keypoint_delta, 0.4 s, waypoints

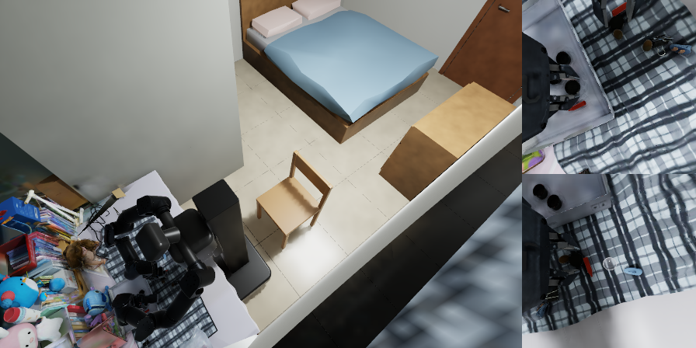R -640 1819 308, 0 100 0, 96 0 29, 41. L -716 1816 152, 0 100 0, 12 0 -99, 31. Camera 1846, 0 86 51, 100 0 0

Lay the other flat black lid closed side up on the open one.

R498509498496500499505501502 L500510500500499510502499488
